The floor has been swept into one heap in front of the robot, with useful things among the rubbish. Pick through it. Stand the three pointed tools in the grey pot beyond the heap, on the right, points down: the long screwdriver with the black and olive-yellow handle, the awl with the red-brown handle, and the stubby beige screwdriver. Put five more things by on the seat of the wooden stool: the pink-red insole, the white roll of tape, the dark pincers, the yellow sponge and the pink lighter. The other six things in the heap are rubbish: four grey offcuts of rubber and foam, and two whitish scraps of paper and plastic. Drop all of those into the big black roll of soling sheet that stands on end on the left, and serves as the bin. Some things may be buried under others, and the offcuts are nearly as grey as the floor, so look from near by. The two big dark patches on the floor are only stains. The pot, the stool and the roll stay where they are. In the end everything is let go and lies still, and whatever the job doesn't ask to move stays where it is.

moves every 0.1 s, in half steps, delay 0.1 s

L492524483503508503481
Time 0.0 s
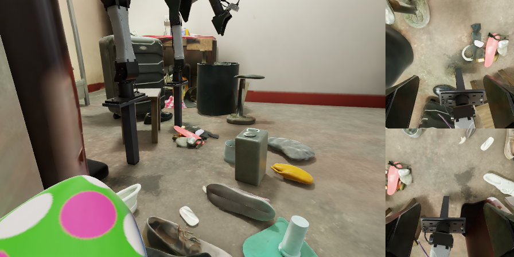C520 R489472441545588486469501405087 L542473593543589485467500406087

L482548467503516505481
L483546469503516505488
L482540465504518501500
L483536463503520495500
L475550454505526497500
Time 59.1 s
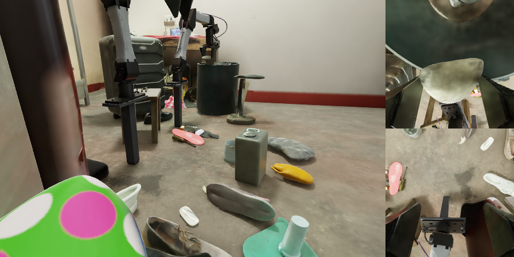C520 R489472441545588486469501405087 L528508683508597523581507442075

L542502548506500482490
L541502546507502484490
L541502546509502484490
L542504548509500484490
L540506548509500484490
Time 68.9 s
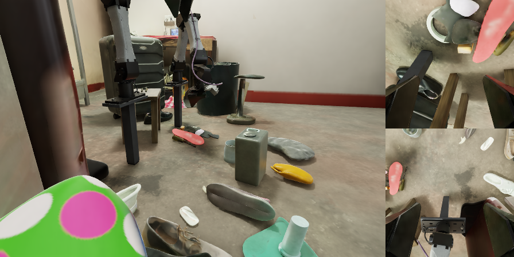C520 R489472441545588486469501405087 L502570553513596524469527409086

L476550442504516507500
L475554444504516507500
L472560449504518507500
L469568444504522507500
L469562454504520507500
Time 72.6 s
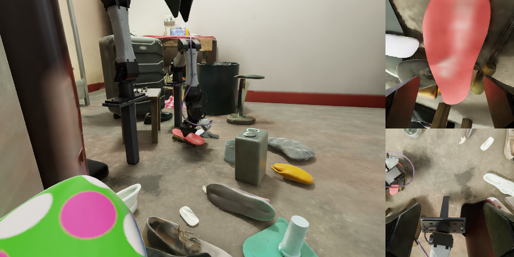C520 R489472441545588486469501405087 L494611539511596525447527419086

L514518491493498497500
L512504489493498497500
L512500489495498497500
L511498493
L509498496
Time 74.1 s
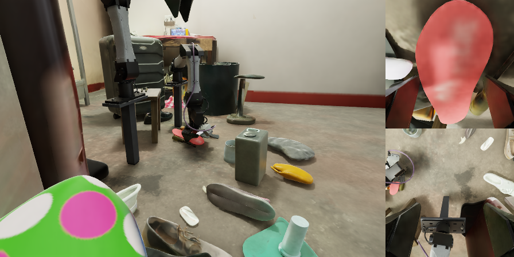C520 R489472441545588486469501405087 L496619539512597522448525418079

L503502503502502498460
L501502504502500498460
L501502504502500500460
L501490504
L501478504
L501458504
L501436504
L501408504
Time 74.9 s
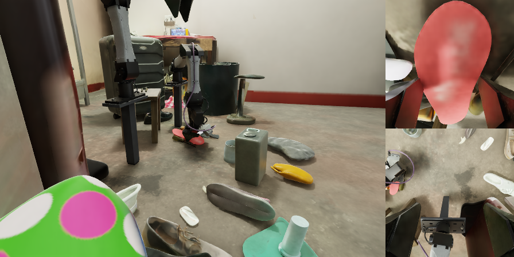C520 R489472441545588486469501405087 L496619539512597521448524418072

L505384495
L506368490
L503360497
L498396511
L496432519508500500490
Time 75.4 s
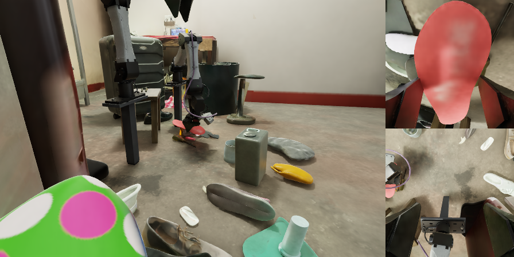C520 R489472441545588486469501405087 L497601536513598518448522417072

L494464526509500502490
L492474528511500502490
L495474524508500500490
L498474517506500501490
L499476513
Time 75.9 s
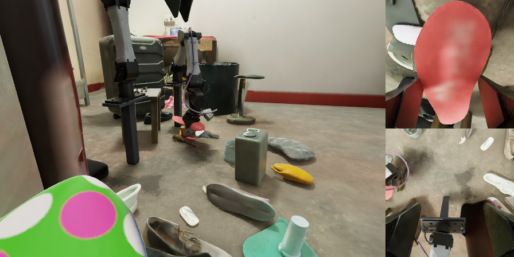C520 R489472441545588486469501405087 L496597538512597521448524418072

L502480502
L503488497
L502496500
hold
hold
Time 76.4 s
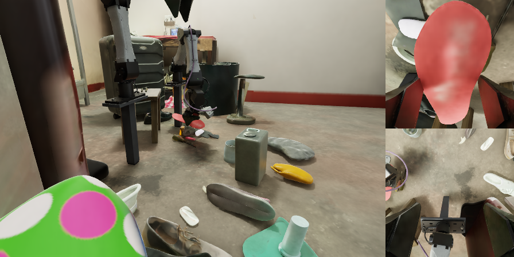C520 R489472441545588486469501405087 L496594539512597522448525418072

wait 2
L498470498498502502490
L496438499498506502490
L487398497496518509490
L477374491493528516490
L456366498493538524490
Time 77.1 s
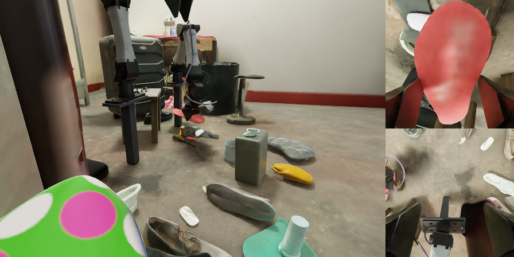C520 R489472441545588486469501405087 L497584538513597520445523420072

L436368509497544530490
L410378519499546531490
L391386519498546529490
L373400521496544526490
L366410523493540524490
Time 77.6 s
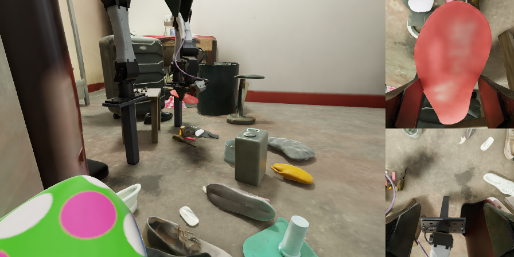C520 R489472441545588486469501405087 L487557537507599510425512435072

L374434523494532520490
L386452520496526517490
L395464518495520515490
L421478514497510513490
L419482513494508512490
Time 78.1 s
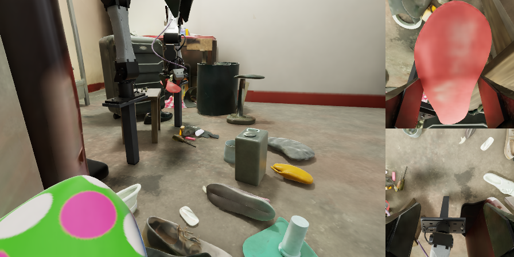C520 R489472441545588486469501405087 L467545541502600504411504454072

L412484510492508510490
L398484511492512510490
L415486507492510510490
L417490505492506510490
L411494506492508510490
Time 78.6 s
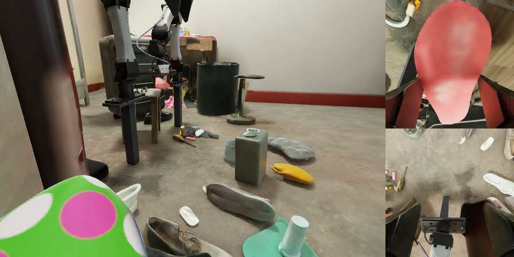C520 R489472441545588486469501405087 L454541544501600500407501464072

L395494508492510508490
L413496504492508508490
L415494495490506509490
L407492489486506509490
L392490486484510510490
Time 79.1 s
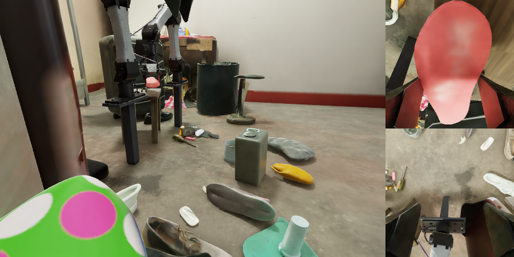C520 R489472441545588486469501405087 L441541549501600499404501473072

L405490479484508510490
L403494471482506510490
L400502474483506508490
L392506476483510508490
L391520480484510510490
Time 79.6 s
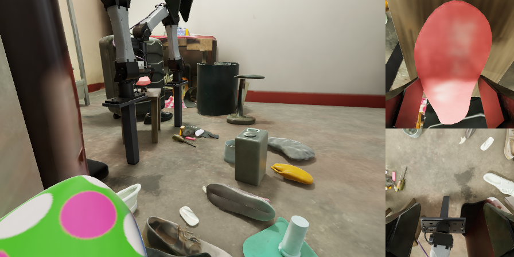C520 R489472441545588486469501405087 L427539552500600494401499483072

L406530476484506510490
L418534476486502509490
L432526473488500511490
L444526470488498511490
L452528468489496513490
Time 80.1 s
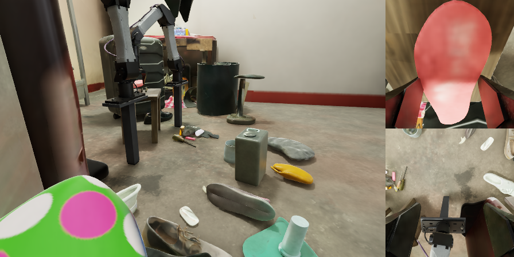C520 R489472441545588486469501405087 L418544553500600491401499489072

L454534471490498510490
L460536478492498510490
L465538483495498507490
L469538489495498507490
L469540489495498507490
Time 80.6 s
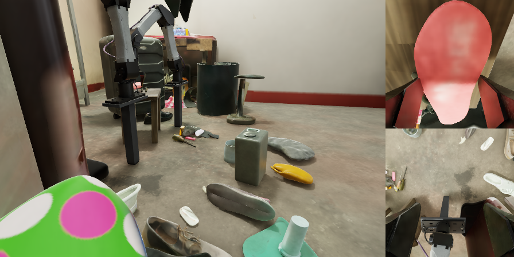C520 R489472441545588486469501405087 L416546551498599489401497489072

L471540490495500507490
L469534489495500507490
L469528489497500505490
L469524491497500505490
L471522490497500505514
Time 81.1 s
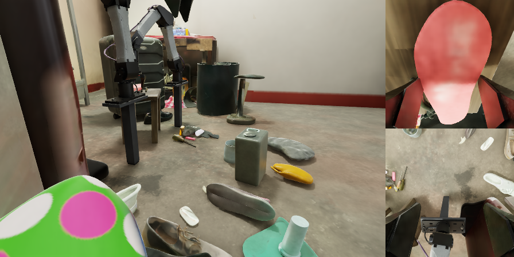C520 R489472441545588486469501405087 L416549551498599489401497489072

L469518489495500507511
L469518489495500507510
L473514488495498507500
L479508488495498507500
L486500491497498505500
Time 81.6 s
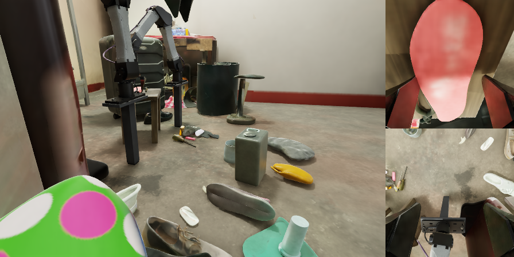C520 R489472441545588486469501405087 L414552551498599488401496489083

L490498494
L496498499
hold
L496496499
L496496499
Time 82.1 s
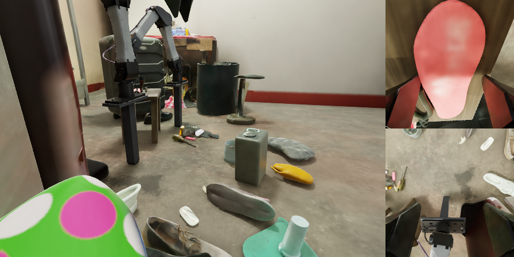C520 R489472441545588486469501405087 L413552550496599487401495488083

L496496499
hold
hold
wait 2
L500470500
L502440500
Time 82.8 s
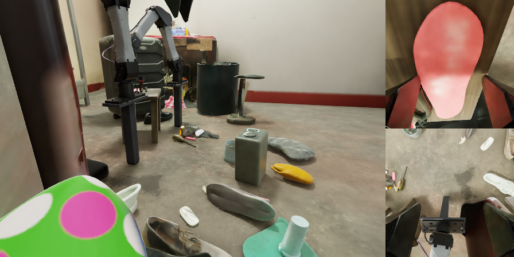C520 R489472441545588486469501405087 L412551549496599486401494488083

L525414502505492503500
L556400510509484504500
L586422519512474508483
L604452517514466509483
L596484523516468507489
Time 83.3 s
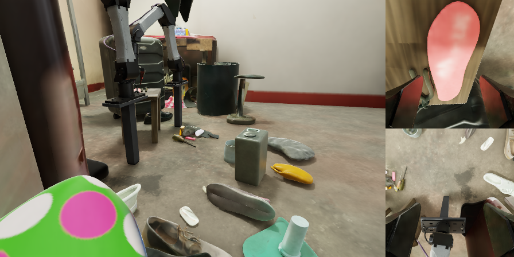C520 R489472441545588486469501405087 L416539546492599486403489480072

L597510539522470505500
L593516540521470510500
L584512536517472511500
L582508526513470511500
L579508523511472514500
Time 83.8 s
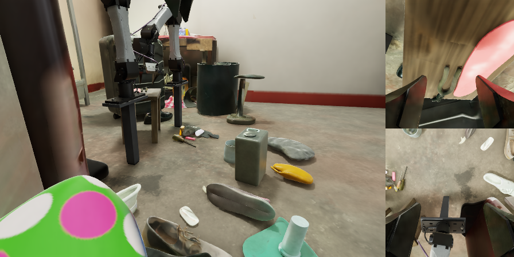C520 R489472441545588486469501405087 L434541549491599495410490457066

L575510522509474514500
L577512521507474515500
L577516521507476515500
L570516519505478513500
L570522521505478513500
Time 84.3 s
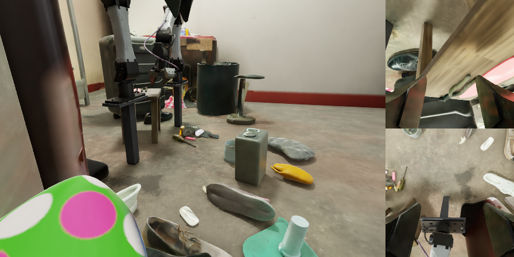C520 R489472441545588486469501405087 L450544550486599500423489437066

L567528524507478513500
L561530525507480513500
L560542527509480512500
L559554532511480512500
L555556533513478511500
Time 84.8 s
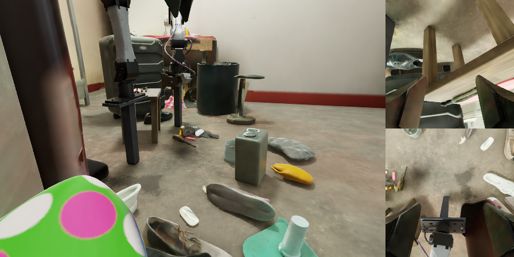C520 R489472441545588486469501405087 L464549551480598500438488422066

L555560533513478511500
L550562530511478512500
L548566532511478512500
L548566532511476512500
L548566530510476510500
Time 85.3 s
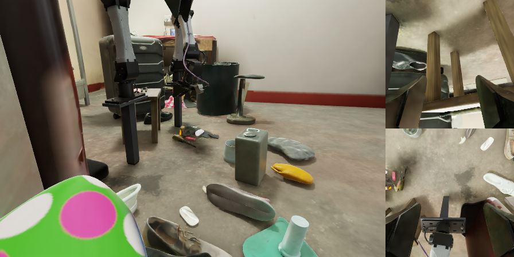C520 R489472441545588486469501405087 L477561554475597505456493411066

L545560527509476510500
L544560521508476508500
L548562514506476507500
L548560512506478507500
L534542513503484505500
